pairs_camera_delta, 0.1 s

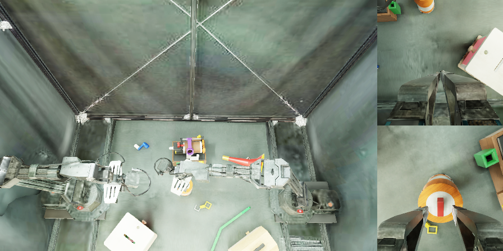R -19 258 1140, -1 45 89, 42 -81 41, 33. L -245 244 1004, 29 44 85, -2 89 -46, 0. Camera 1245, 1 -45 -89

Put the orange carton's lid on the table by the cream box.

R: position x=+1 y=+2 z=+4 rotation rx=+0.0 ry=+0.3 rz=-0.6 grip=+1 | L: position x=+0 y=+0 z=+0 rotation rx=-0.1 ry=-0.1 rz=-0.1
